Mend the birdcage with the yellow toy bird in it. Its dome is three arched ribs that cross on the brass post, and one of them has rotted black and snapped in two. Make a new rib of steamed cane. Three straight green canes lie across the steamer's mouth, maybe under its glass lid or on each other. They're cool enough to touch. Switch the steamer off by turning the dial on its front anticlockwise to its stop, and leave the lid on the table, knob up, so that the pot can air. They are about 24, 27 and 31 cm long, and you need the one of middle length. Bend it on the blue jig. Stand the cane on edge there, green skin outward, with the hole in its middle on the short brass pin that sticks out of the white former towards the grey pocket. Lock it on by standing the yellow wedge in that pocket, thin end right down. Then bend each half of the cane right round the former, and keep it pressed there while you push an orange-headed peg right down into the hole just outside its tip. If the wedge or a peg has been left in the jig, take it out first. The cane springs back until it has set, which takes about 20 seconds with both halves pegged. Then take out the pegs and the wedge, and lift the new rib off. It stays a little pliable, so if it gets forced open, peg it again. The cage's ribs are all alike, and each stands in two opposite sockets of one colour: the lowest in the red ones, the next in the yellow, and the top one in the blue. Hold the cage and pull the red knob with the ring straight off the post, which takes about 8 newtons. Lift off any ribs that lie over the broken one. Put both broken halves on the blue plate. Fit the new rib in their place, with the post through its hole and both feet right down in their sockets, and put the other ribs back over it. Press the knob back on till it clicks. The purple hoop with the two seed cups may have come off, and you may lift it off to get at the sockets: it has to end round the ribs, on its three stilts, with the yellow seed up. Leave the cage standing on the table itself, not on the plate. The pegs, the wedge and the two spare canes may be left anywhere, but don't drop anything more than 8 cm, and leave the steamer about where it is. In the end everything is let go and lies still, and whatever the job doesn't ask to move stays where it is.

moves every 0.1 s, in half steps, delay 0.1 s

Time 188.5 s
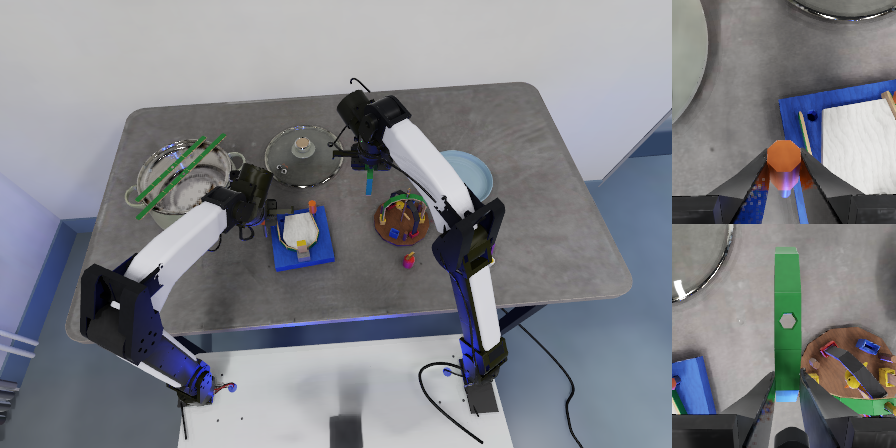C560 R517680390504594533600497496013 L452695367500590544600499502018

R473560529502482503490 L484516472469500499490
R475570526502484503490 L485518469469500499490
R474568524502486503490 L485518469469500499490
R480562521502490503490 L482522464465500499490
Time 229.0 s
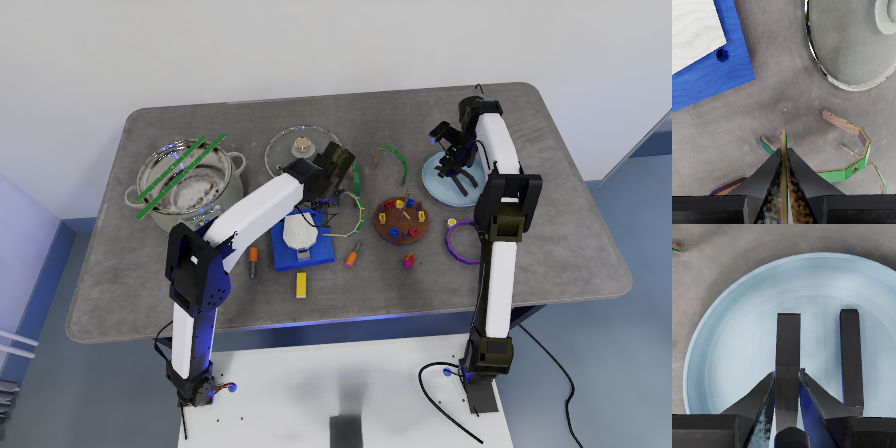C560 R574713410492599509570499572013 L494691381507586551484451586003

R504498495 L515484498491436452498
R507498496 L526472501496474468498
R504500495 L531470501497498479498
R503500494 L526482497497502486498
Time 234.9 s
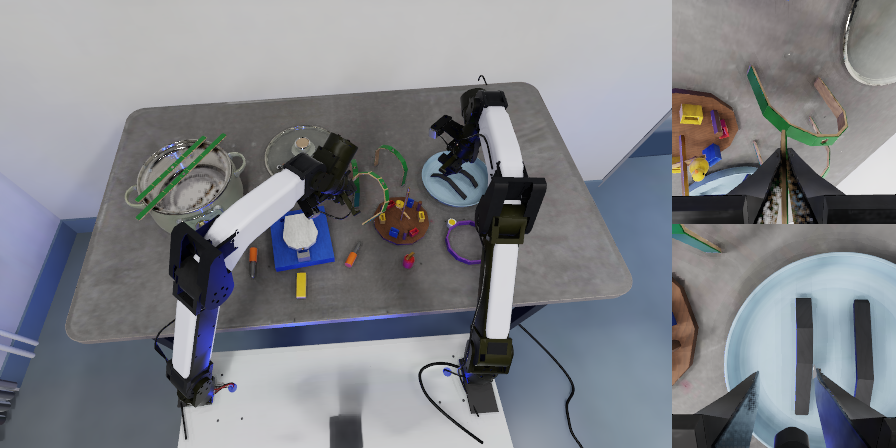C560 R570700403484598509572505570032 L505687384525583550450467580003

R464470470504506519500
R464466470504506519500
R457462460503508521500
R447454452503508526500
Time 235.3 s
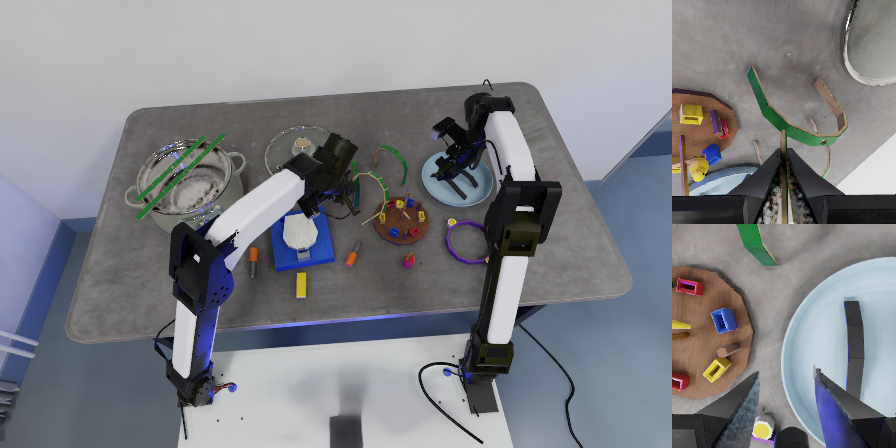C560 R563695395472595511573514567032 L505687384525583550450467580003

R462464469505506520500
R463466468505506520500
R458464459503506521500
R450452453505508525500
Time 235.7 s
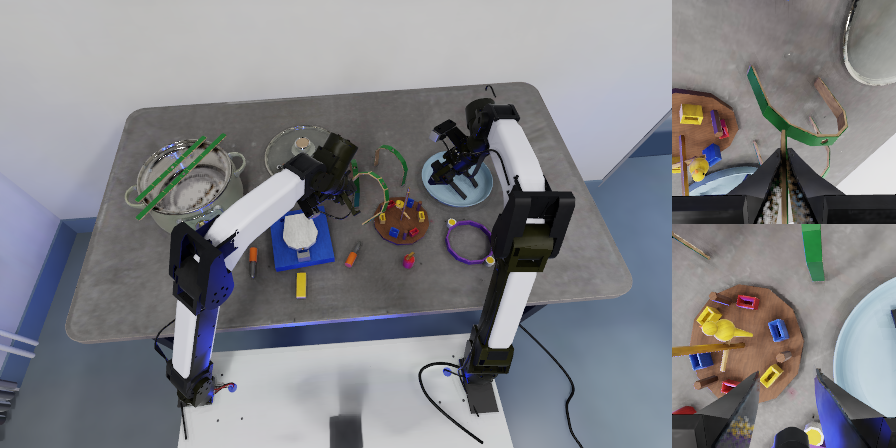C560 R556689388459590514573523564032 L505687384525583550450467580003

R462464469505506520500
R463466468505506520500
R457464460504506523500
R450452453503508526500
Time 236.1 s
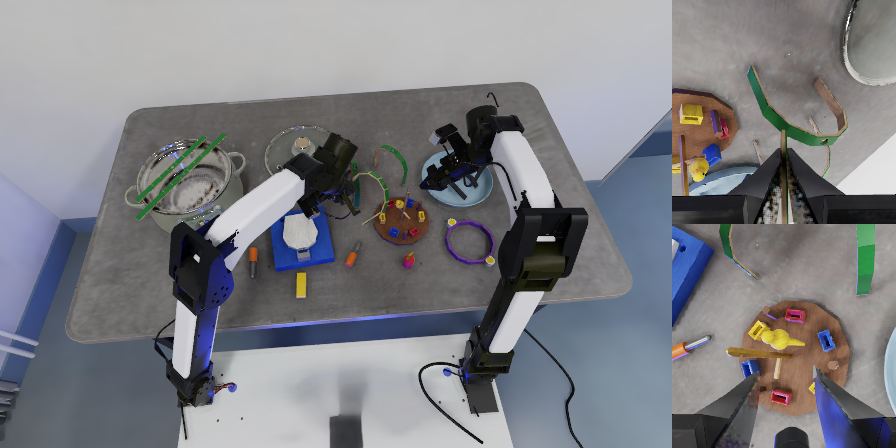C560 R549683380448584517571532562032 L505687384525583550450467580003

R461462467504506519500
R466466469504506519500
R465468467502506520500
R462462466503506521500
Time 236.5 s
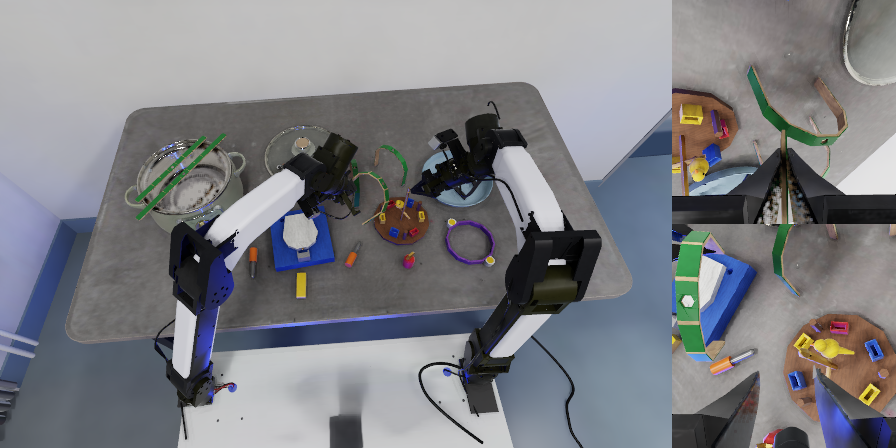C560 R541677374438576520569540561032 L505687384525583550450467580003

R468468472503506517500
R475474477503504514500
R485482486502502508500
R485488490503502505500
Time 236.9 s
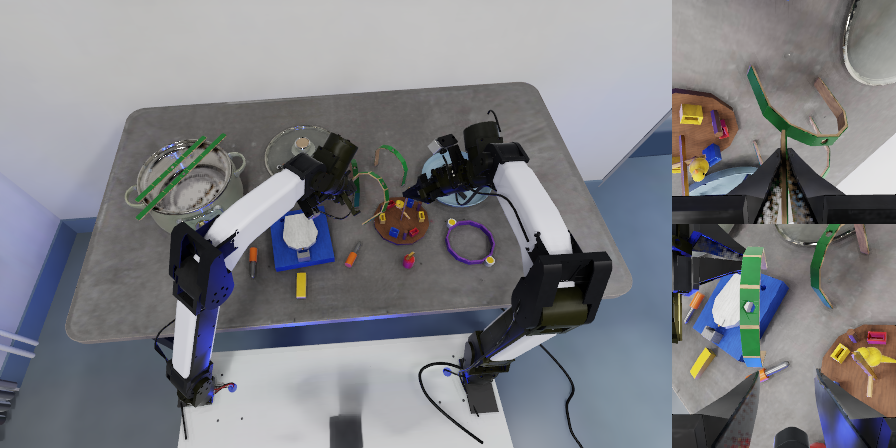C560 R536673369432569522566546560032 L505687384525583550450467580003

R483492494502502503500
R483492494503502505500
R483492494
R484492493502502503500
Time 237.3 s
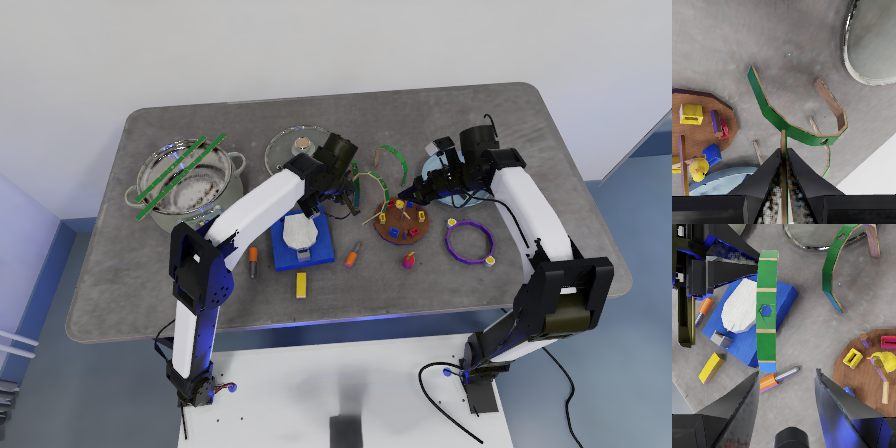C560 R534673368430568523565547559032 L505687384525583550450467580003

R484492496502502503500
R486494496502502503500
R491492496
R496492498
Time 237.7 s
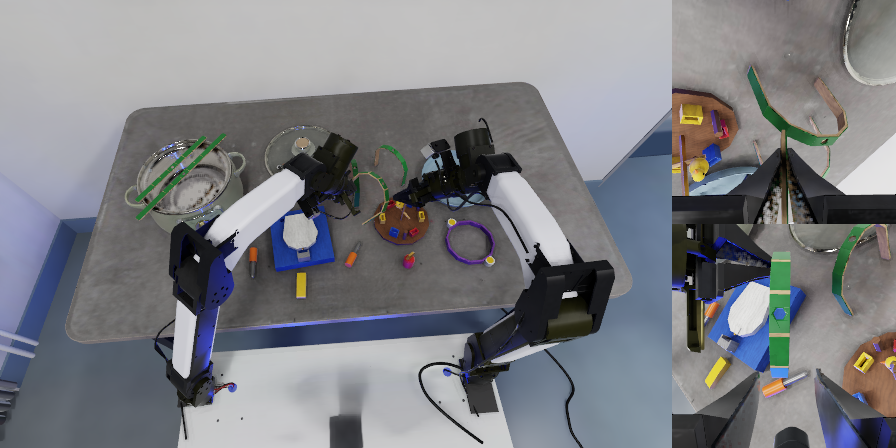C560 R531673367429566523565548559032 L505687384525583550450467580003

R499492498
R499494498
R499494498
R500492500
R499492498
R499492498
R499494498
R499494498
R499494498
R500494500
R500492500
R500494500
R500494500
R499496498
R499496498
R500496500
R500496500
R500496500
R500496500
R500496500
R500496500
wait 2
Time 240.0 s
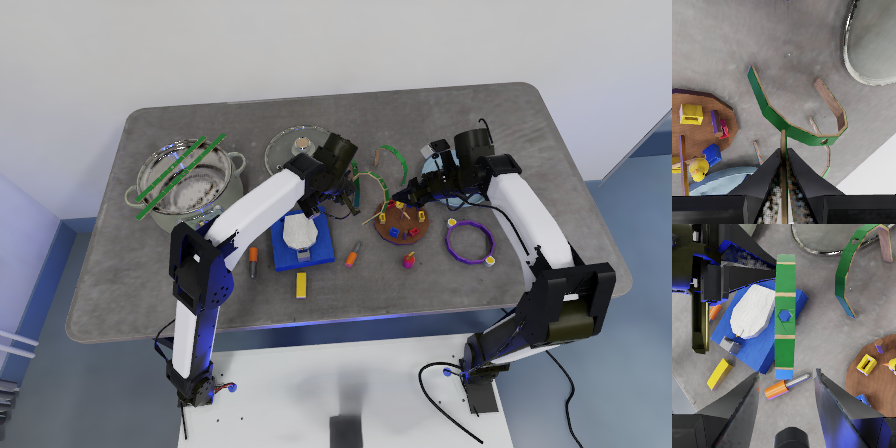C560 R531673367429566524564548559032 L505687384525583550450467580003

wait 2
R487510505503500501500
R473522509504502502500 L498500501
R465528511
R465528515504504502500
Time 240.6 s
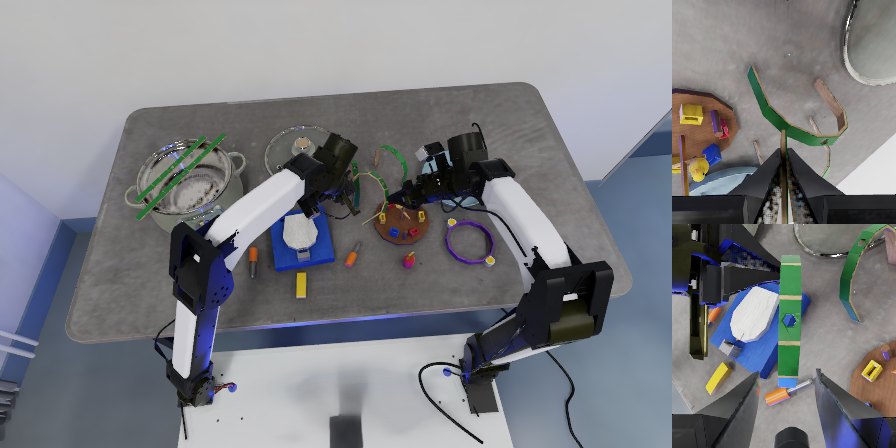C560 R527676368428565525564548560032 L505687383525583550450467580003

R480518514
R493510508
R500504504500500500468
R501504502498500501468
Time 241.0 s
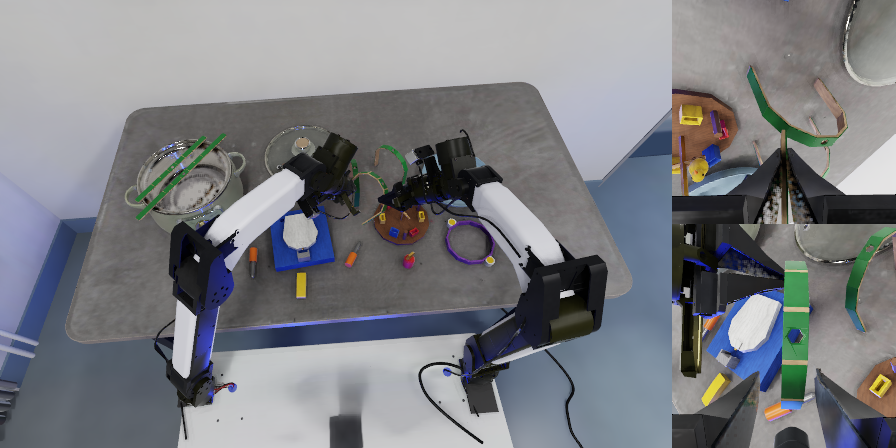C560 R524677369428564527564547560018 L504687384525583550450467580003

R500504500498500501482
R499502498498500501488
R500502500498500501488
R500502500498498501488
L500498500500500500518
L500498500500500500518
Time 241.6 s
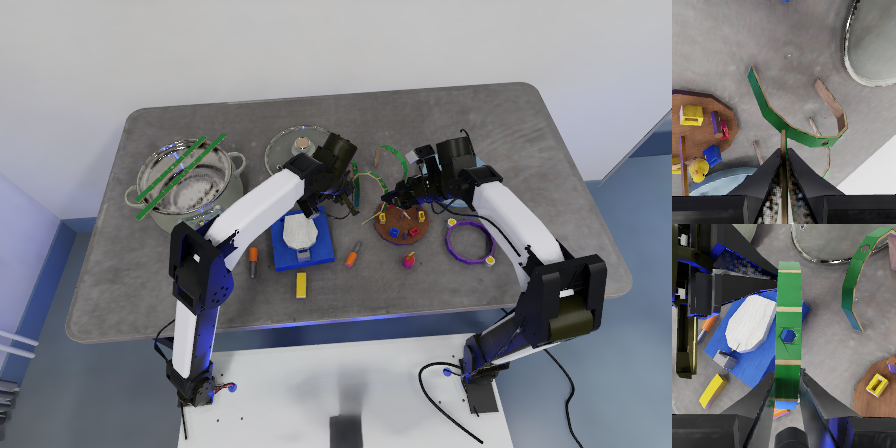C560 R524678369428564527565547560013 L504687384525583550450467580005

R498504497 L500498500500500500513
R498504497
hold
hold
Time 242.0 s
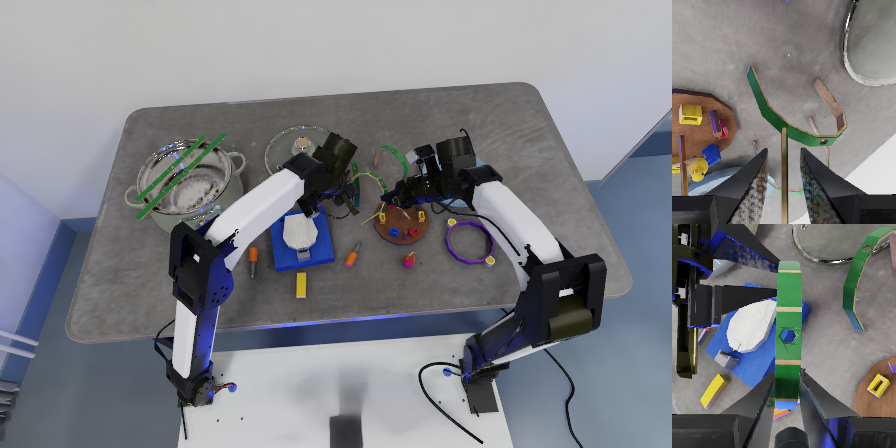C560 R524678369428564527564548560013 L504686384525583550450467580020

hold
L495476482
L488452467
L488444463
R511474503501502490490 L495464450510504494500
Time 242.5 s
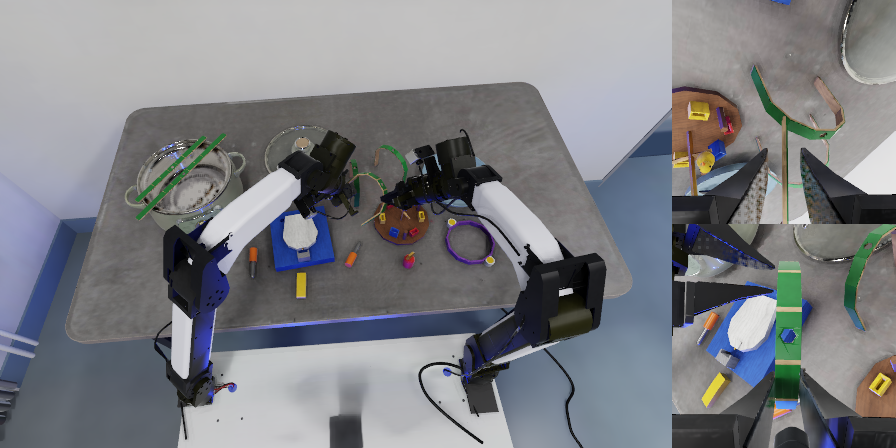C560 R524678369428564526564548560013 L503680379525583550450467580020

R524448505500504479490 L499488434518508492500
R528442505501504474490 L508488438521508488500
R531470501498504471490 L513478442526508485500
R533492502496506468490 L509480439528508484500
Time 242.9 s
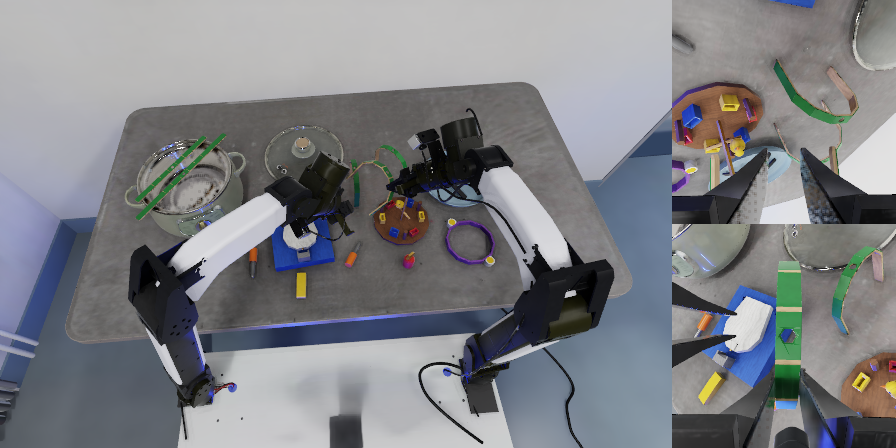C560 R528668371437572528571539559013 L502679366532576556453462579020

R532496503498506471490 L510480441526508485500
R532500505498506471490 L510478441526508485500
R533506506499504470490 L507478436526508485500
R531510506499504470490 L508478440524506486500
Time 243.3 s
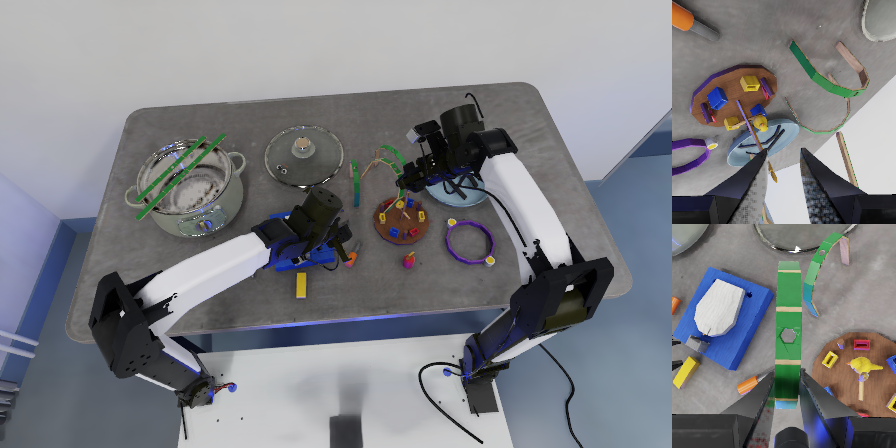C560 R533667372451582529578527556013 L503678353541565564455454576020

R535518505500506468490 L506480471517502490500
R539526508500506463490 L504486495510500494500
R540540509498506464490 L501490502
R533546509499506470490 L500492500
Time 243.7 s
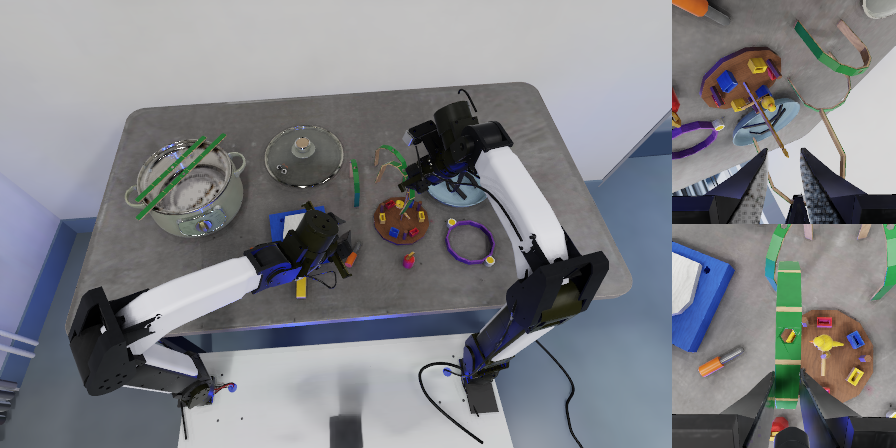C560 R539672373469590529583511554013 L504677349545559567454451574020

R526544506500504479490 L500492500
R518534508502504483490 L501492502
R512518509503502489490 L501490502
R507514508503502494490 L501492502
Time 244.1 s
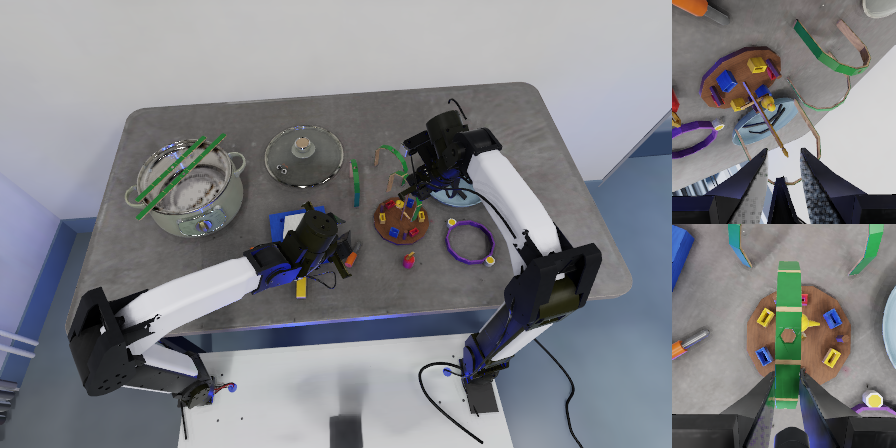C560 R543679373479594528585503553013 L504677349545559567454451574020

R507516508504502495490 L501492502
R506516506503502494490 L501492502
R506512506503502494490 L500492500
R506512506 L500492500
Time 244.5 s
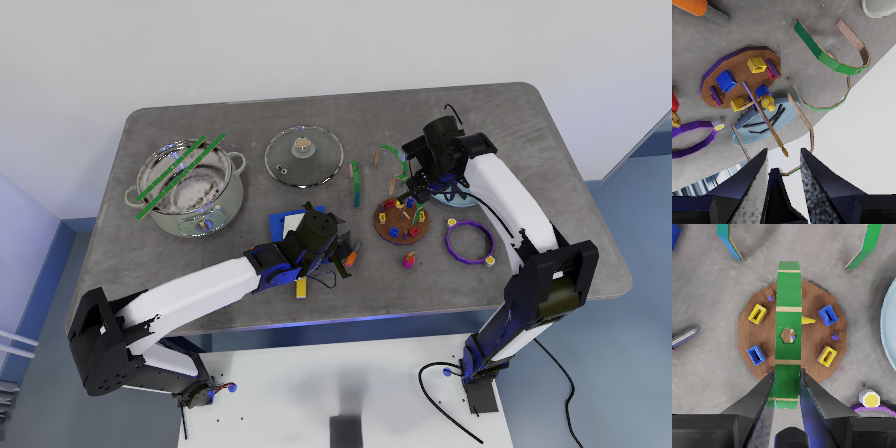C560 R543682373482594529585500553013 L504676349545559567454451574020

R507514505 L500492500
R506512506 L500494500
R504504507 L500494500
R503500505 L500494500
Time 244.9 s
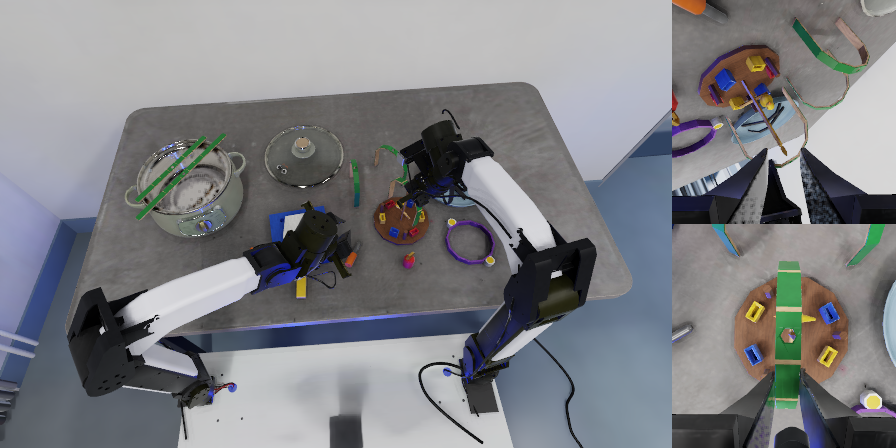C560 R543685373482594529585500553013 L504676349545559567454451574020

R503498505 L500494500
R505498504 L500496500
R505496504
R502496503
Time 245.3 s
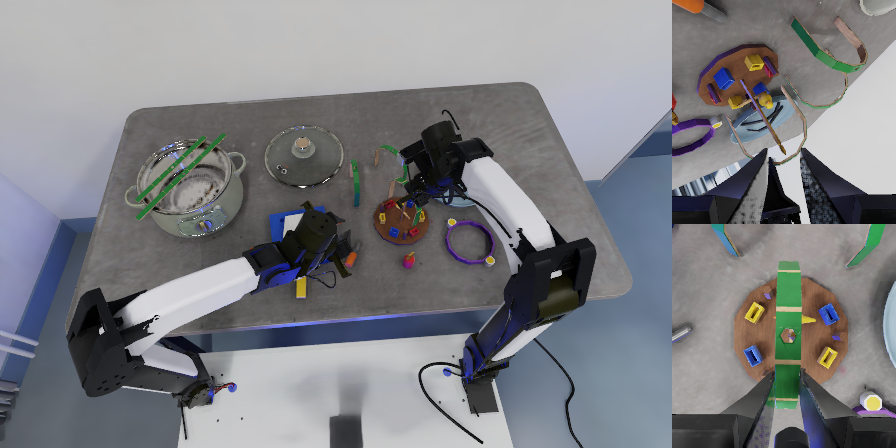C560 R543685373482594529585500553013 L504676349545558568453450573020

R502496503
R505496504
R505498504
R505496504
R505496504
R503496505
R502496503
R504498502
R505498504
R505498504
R502496503
R503496505
R505496504
R505496504
R504496502
R504496502
R502496503
R504496502
R505496504
R507500505501502497490
R510502506
R509504504
R506506503
R504510502
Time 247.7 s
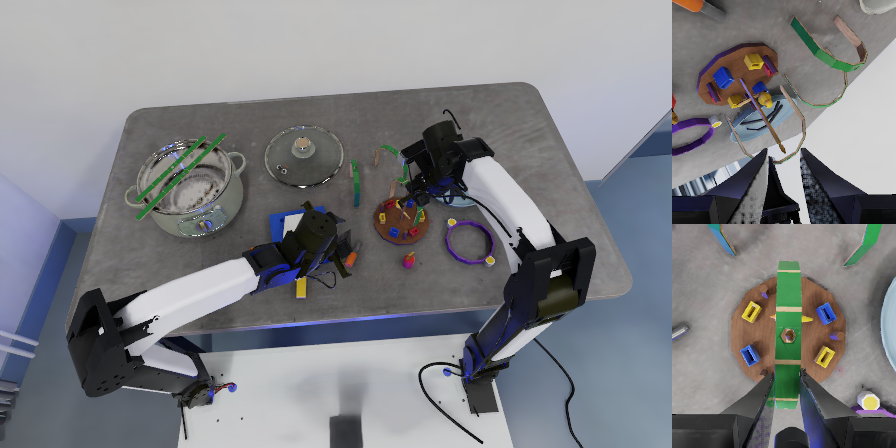C560 R544685374482594528585500553013 L504676349545558568453450573020

R503514505
R503510505
R503510505
R504514502
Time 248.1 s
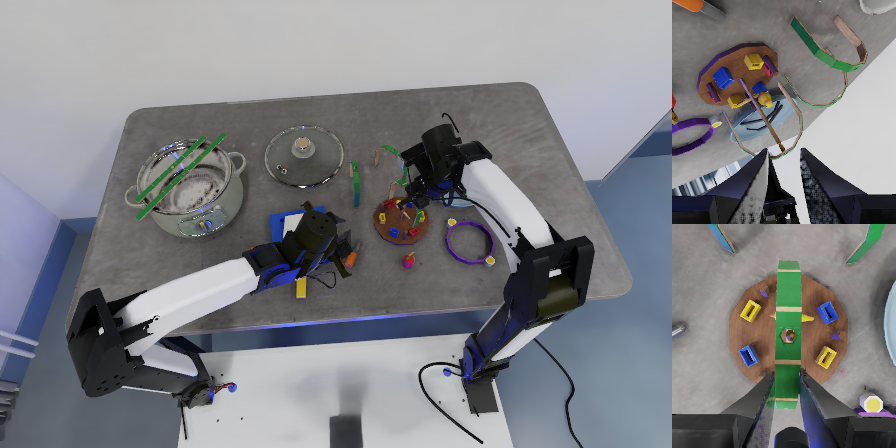C560 R544688374483594529585499553013 L504676349545558568453450573020

R504510502
R502510503
R502512503
R501512502
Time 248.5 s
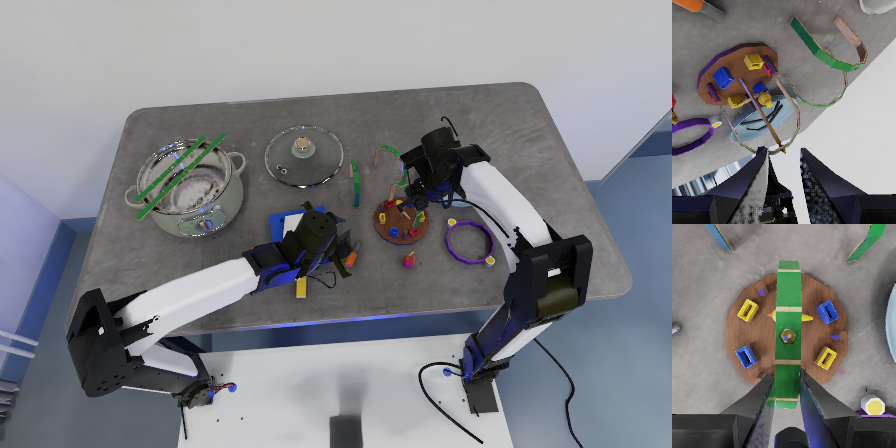C560 R544690374483594529585499553013 L504676349545558568453450573020

R501512502
R504514502
R502510503
R501512502
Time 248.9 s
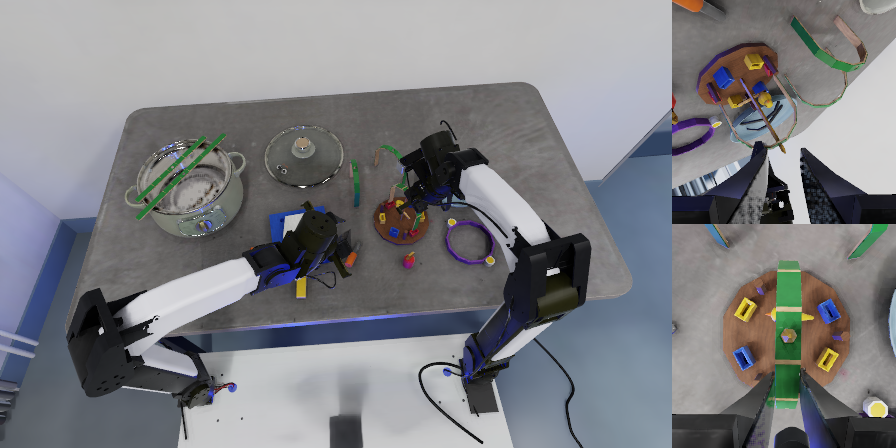C560 R544692374483594529585499553013 L504676349545558568453450573020

R501514502
R502512503
R502512503
R501512502
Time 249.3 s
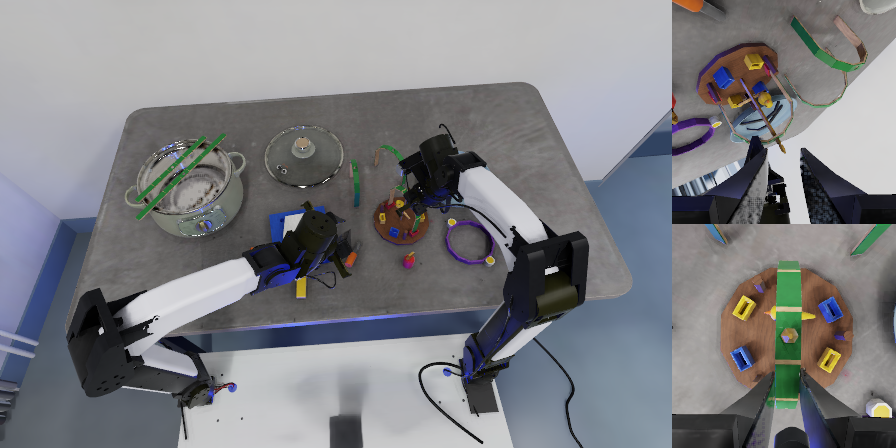C560 R544694374483594529585499553013 L504676349545558568453450573020

R501510502
R501506502
hold
hold
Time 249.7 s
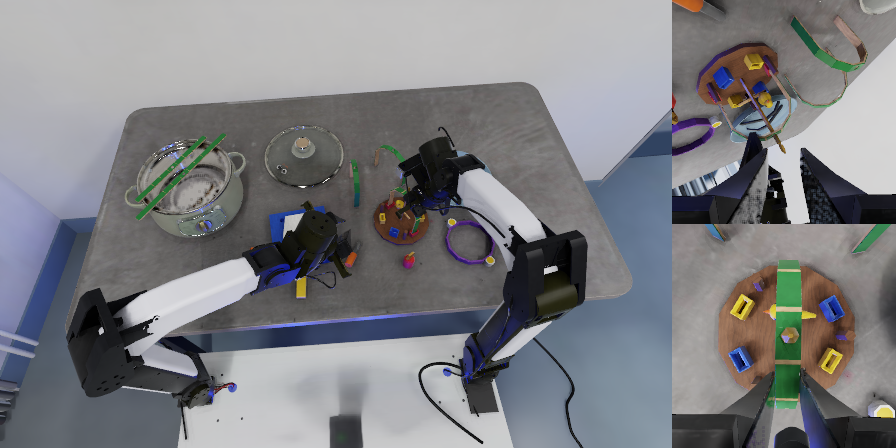C560 R544696374483594529585499553013 L504676349545558568453450573020

hold
R501502502
R502504503
R502504503499502498514
R501502502499502498514
R501500502502502499511
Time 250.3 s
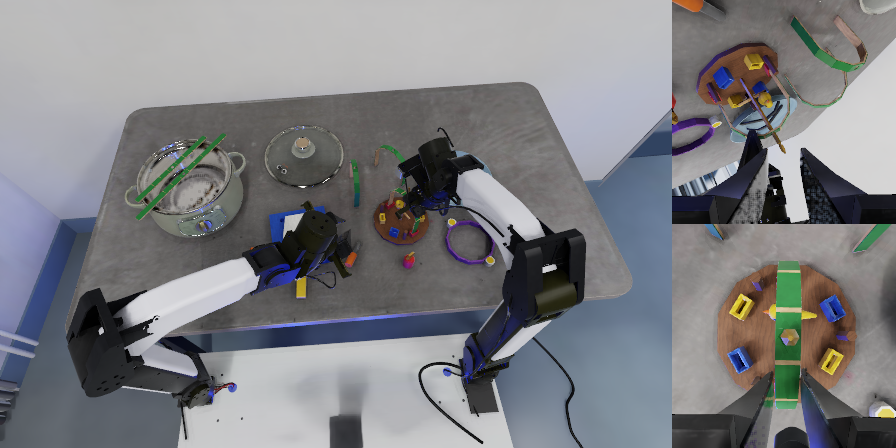C560 R544697374483594528585499553025 L504676349545558568453450573020

hold
R503498501
R504494502
R504496502
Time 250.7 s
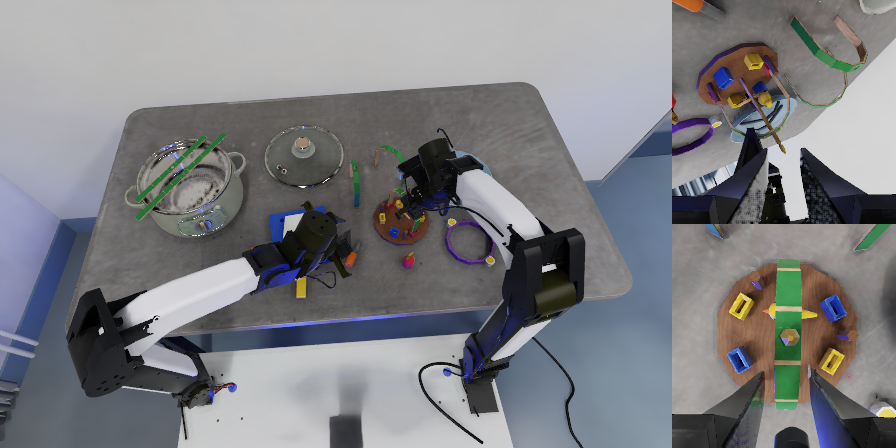C560 R544697374483594528585499553026 L504676349545558568453450573020

R510456497502500499512
R515414494502500499512
R513398518505496501507
R508410542505492504500
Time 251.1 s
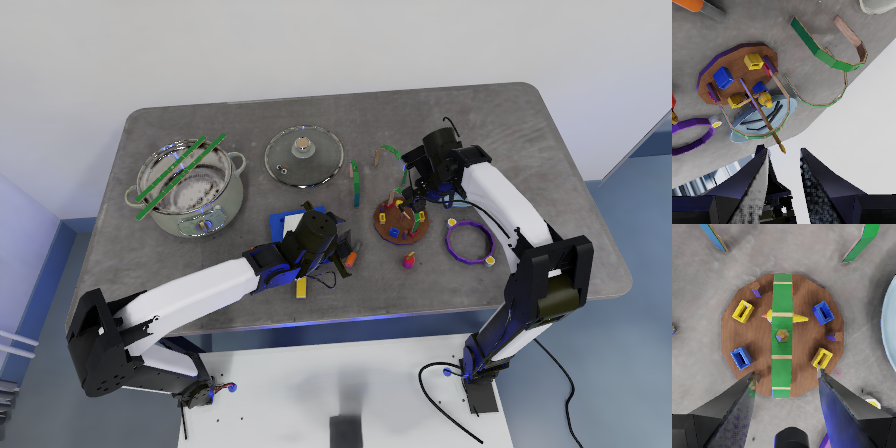C560 R545684376482593532584498554037 L504676349545558568453450573020

R506448559505488504500
R503476563505488504500
R500490557505488504500
R498500561506488506500
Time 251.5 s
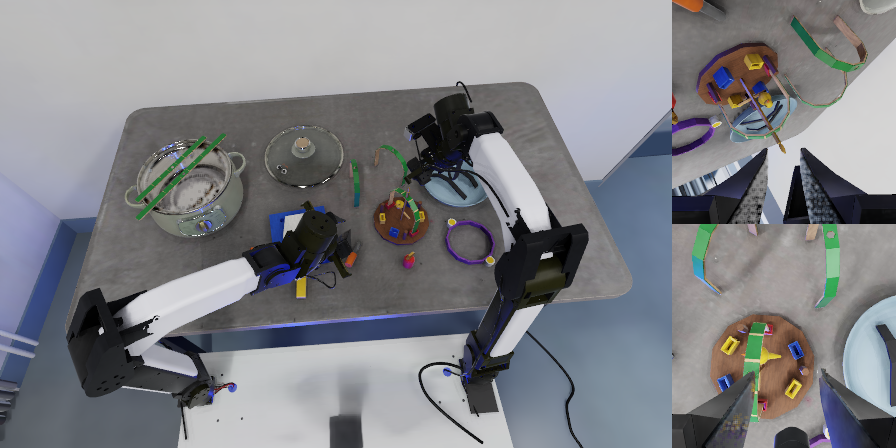C560 R546677389477591534581498559038 L504676349545558568453450573020

R499510567506488506500
R501516566506490506500
R499528556507490505500
R498536545507492505500
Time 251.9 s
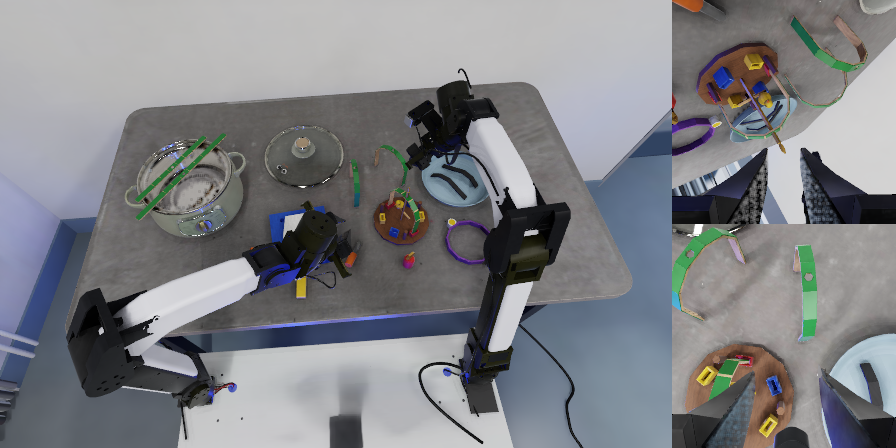C560 R546680400472589536577499564038 L504676349545558568453450573020

R499538539506494503500
R500532532504494502500
R498518522
R496516516
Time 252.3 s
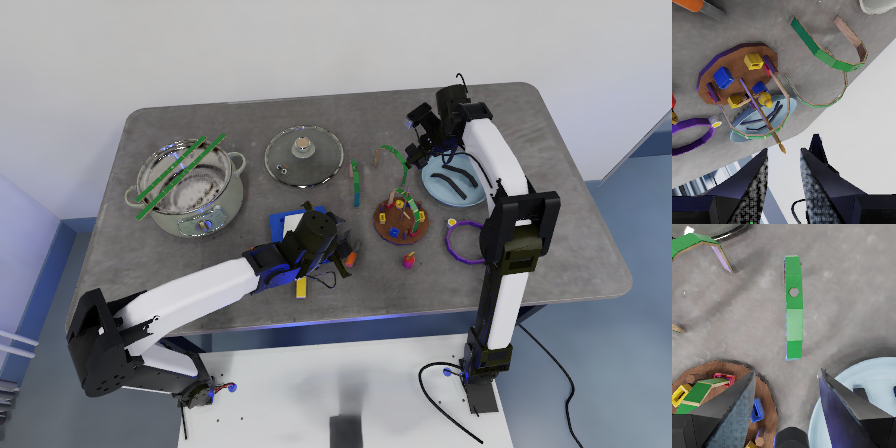C560 R546686406469588536575499566038 L504676349545558568453450573020

R494516513503498501500
R494518513
R494516510
R494516510
